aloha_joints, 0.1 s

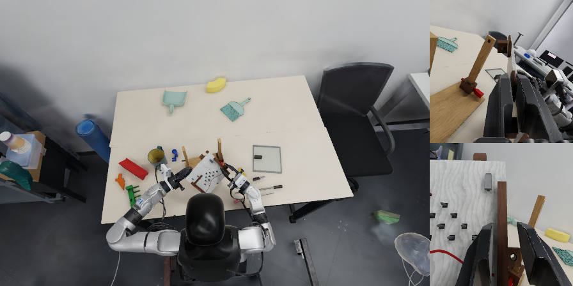R joints -14 -23 4 -12 21 -11 33, 311 -63 166, 66 71 25, 67 -70 24, 24. L joints -15 85 -11 -33 -106 1 -17, 284 82 225, 60 -80 2, -71 -52 47, 5. Camera -85 -32 1110, 48 0 -88, -3 -100 -2
[-0.256, 1.482, -0.191, -0.568, -1.846, 0.026, -0.302, 0.06, -0.247, -0.405, 0.075, -0.203, 0.361, -0.200, 0.576, 0.29]

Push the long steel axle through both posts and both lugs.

[-0.256, 1.482, -0.191, -0.568, -1.846, 0.026, -0.302, 0.00, -0.216, -0.409, 0.058, -0.199, 0.381, -0.239, 0.601, 0.34]
